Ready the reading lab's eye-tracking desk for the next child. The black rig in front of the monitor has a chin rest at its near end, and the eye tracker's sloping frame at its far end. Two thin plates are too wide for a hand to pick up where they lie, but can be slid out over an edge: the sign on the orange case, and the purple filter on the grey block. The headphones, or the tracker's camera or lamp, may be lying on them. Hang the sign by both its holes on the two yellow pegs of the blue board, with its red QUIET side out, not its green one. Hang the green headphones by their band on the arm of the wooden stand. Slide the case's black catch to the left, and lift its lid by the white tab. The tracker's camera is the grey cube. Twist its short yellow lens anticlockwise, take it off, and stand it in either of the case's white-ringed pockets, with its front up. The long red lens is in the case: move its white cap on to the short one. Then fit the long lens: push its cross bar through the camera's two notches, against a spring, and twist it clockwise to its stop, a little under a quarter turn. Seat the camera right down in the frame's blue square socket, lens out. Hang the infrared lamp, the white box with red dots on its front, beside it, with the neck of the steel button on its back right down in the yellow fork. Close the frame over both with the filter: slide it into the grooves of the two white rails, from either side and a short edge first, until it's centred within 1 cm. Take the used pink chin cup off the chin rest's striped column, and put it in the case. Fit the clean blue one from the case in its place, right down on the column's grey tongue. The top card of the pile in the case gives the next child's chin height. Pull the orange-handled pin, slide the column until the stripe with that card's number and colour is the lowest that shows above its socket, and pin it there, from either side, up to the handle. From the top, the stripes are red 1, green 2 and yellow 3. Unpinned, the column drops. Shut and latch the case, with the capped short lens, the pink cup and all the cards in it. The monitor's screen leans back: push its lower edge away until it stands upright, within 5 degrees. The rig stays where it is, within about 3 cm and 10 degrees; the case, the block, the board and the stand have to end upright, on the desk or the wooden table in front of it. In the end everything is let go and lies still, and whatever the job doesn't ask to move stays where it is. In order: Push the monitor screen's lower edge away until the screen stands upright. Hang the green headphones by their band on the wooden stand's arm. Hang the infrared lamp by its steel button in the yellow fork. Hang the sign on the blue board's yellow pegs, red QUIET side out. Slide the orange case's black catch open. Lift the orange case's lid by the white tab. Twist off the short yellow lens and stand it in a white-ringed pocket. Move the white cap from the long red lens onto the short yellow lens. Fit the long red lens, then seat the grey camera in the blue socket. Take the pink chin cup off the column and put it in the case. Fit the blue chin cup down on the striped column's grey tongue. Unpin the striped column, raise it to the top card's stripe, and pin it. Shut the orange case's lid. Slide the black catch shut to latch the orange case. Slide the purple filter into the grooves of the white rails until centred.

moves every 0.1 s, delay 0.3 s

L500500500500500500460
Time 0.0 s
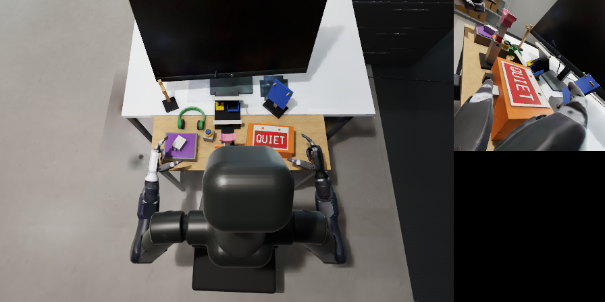C572 R570744341415510552541450577098e599759238 L445743336586496551454450573096e416762238

L499500500500500500460
L499500500500500500471
L499500500500500500487
hold
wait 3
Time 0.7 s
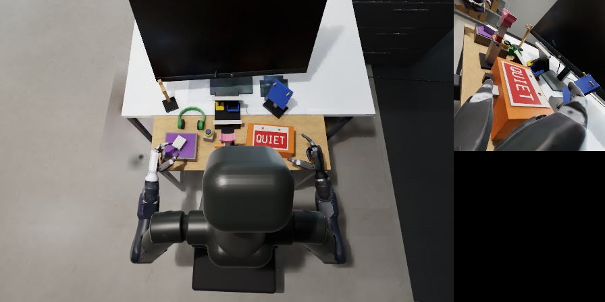C572 R570744341415510552541450577098e599759238 L445743336586496551454450573043e417763237

L497500490
L495500480
L495499470499502499500
L495496464499503497500
L494495478501498496500
L498495478498502497500
L502492470496509496500
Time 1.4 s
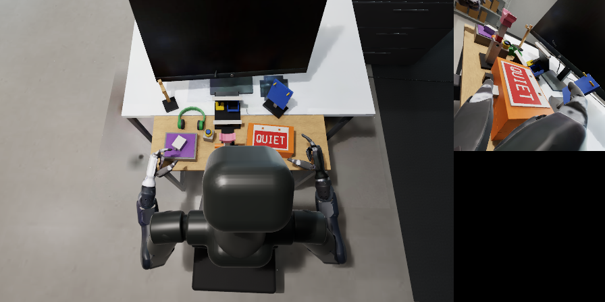C572 R570744341415510552541450577098e599759238 L444743328589497546459451577043e426765232

L503495469494510498500e495489478
L502497469493510499500e499489479
L501492467494509497500
L501492466494509498500
L502492466492509500500e497483474
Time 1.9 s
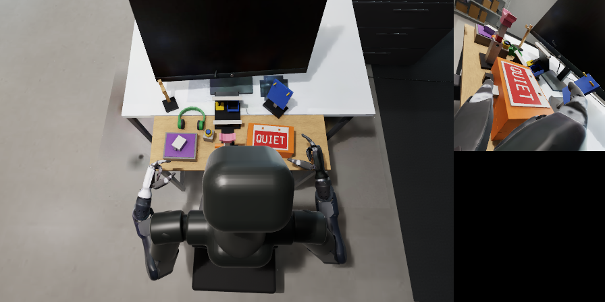C572 R570744341415510552541450577098e599759238 L444739314593493536464457583043e432764224

L504491465491509500500e501484476
L504489467492507499500
L502495480495504500500
L504495484495504501500e505495491
L507492484494505501500e507497492
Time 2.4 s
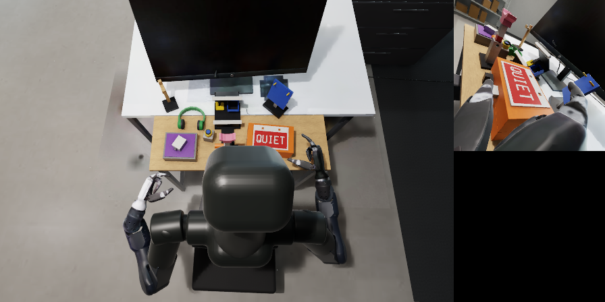C572 R570744341415510552541450577098e599759238 L445733297597491521477467592043e431757213

L506491484496504501500
L505494486496503500500
L504496489496502500500
L504496491496502500500
L504497493497502500500e501497496
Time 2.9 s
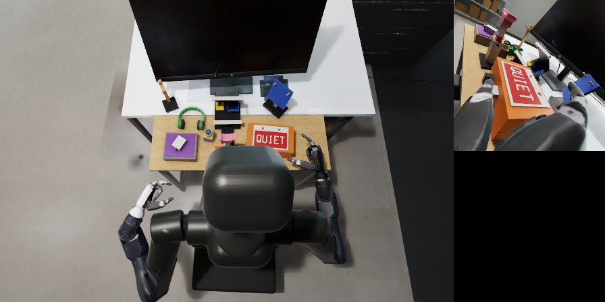C572 R570744341415510552541450577098e599759238 L447729289599492514484474595043e431753207

L504497494497502501500e501498497
L504496495498502501500
L504497494498502500500
L504498494497502500500
L502499496
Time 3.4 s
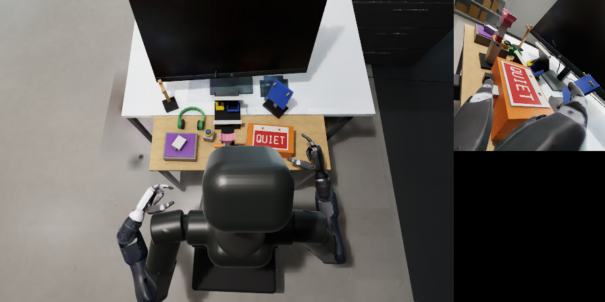C572 R570744341415510552541450577098e599759238 L448727286599493511488479597043e431750204

hold
hold
hold
hold
hold
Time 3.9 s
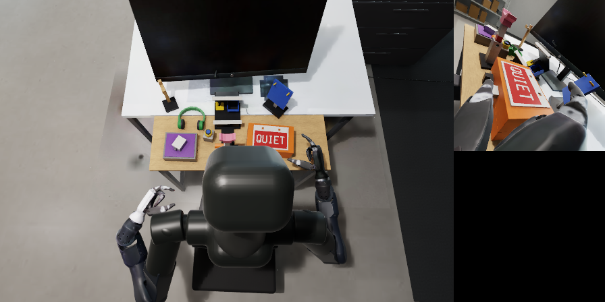C572 R570744341415510552541450577098e599759238 L449726284599493510489481598042e431749202

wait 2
R501498509499502497494
R502497518498504494494
R505494528498505492500
R508491535498506491500
R509490535498505491500
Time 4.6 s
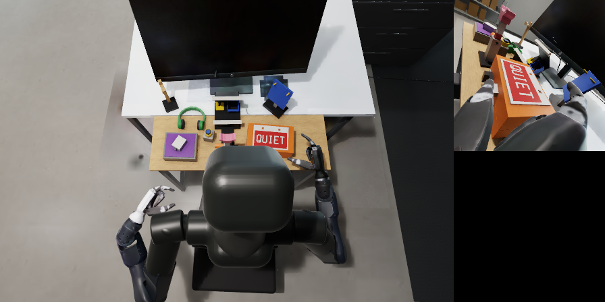C572 R570746342416514553541452577095e600759240 L450726284599493509490481598042e431749202

R509490535498504492500
R511493536498505492500
R512494537498505492500
R507495525499503495500
R507495526499503495500
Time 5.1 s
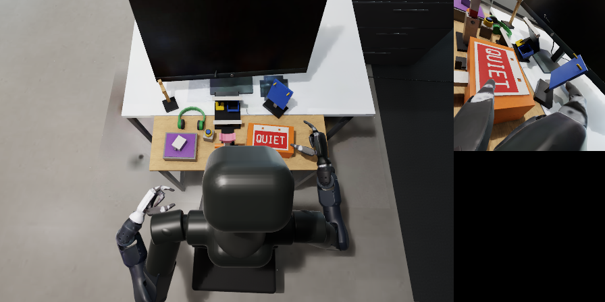C572 R574744358425528559542451577094e603759251 L450726284599493509490481598042e431749202

R509499532497504495500
R512500537496505494500
R507495526499503496500
R506496526499502496500
R507501532497503495500
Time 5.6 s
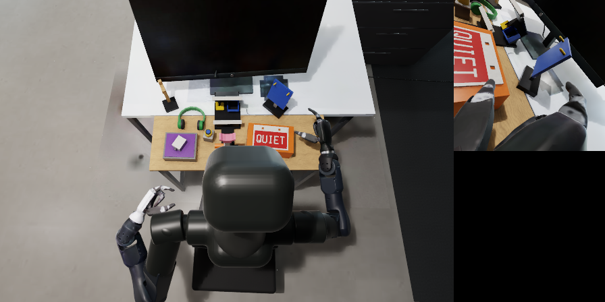C572 R580744373433538563544451576094e606758264 L450726284599493509490481598042e431749202

R510502538496505495500
R505495527499503497500
R502496528498503497500
R501501534497504495500
R501504539496504495500
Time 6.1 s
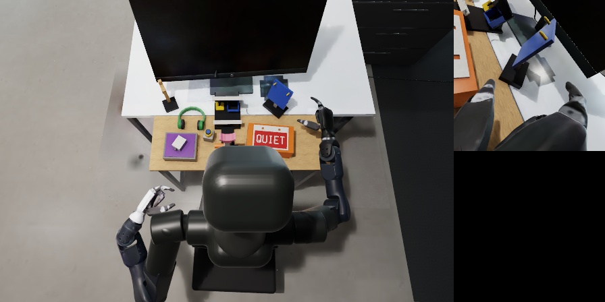C572 R584745387440546565545452575094e606755278 L450726284599493509490481598042e431749202

R498496527498502497500
R493498527498503498500
R489501532497504497500e480497532
R485505536496504497500
R485497526
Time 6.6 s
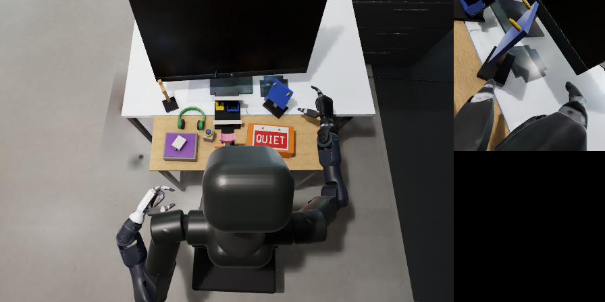C572 R586746401447553566546453575094e604751291 L450726284599493509490481598042e431749202

R485497521499501499500
R487500520498502498500
R487502519498502498500e479499519
R486500516e479501516
R488499510
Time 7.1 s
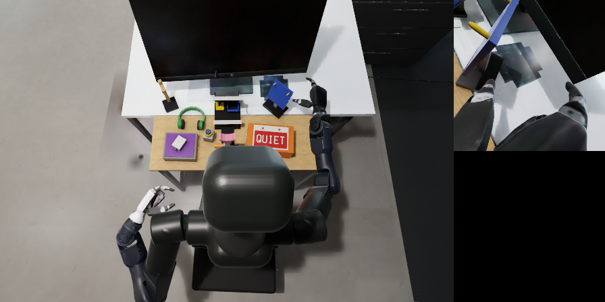C572 R582749413453559566548455575094e597749303 L450726284599493509490481598042e431749202

R492500509
R497501509
R498500509
R498500509
R498500509e488499508
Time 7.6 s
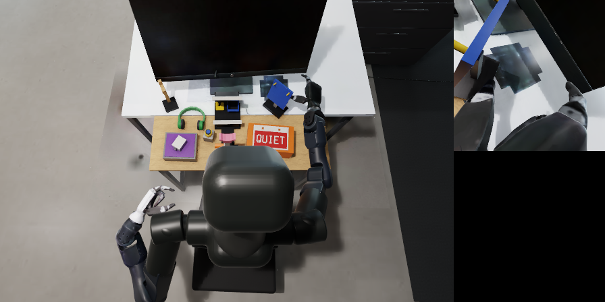C572 R578751419455561565548456576094e591749308 L450726284599493509490481598042e431749202

R498500508e487500508
R495500506
R496500504
R498499502
hold
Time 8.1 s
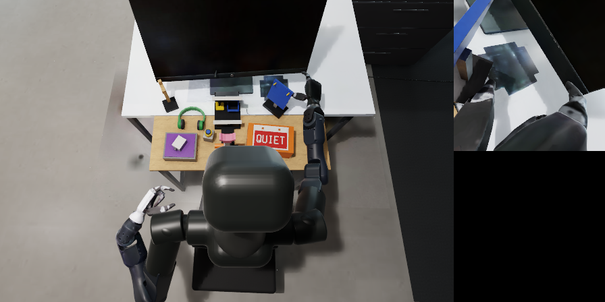C572 R578751423456561565549455575094e588748312 L450726284599493509490481598042e431749202

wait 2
R497499505
R496500510
R495502513
R496503515
R496502516
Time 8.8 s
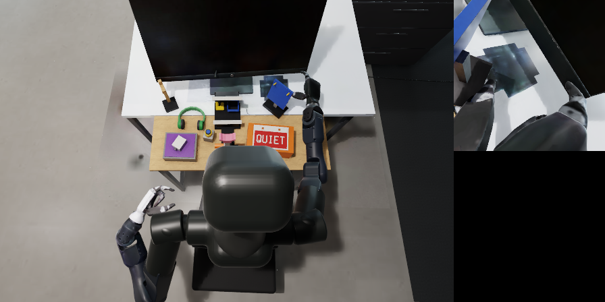C572 R577752424455561565548456576093e586747313 L450726284599493509490481598042e431749202

R496502517
R496501516
R496499514
R497498511
R497496508
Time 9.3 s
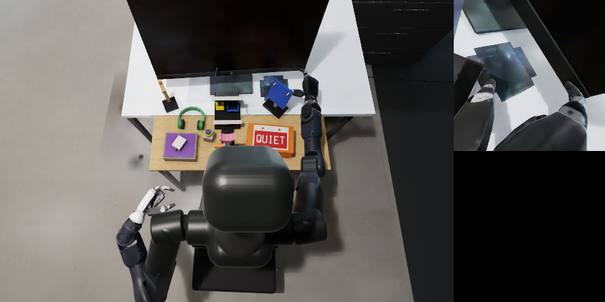C572 R577756430455561565549456575093e583743319 L450726284599493509490481598042e431749202

R497496508
R497496509
R496497510
R496496510
R497495507
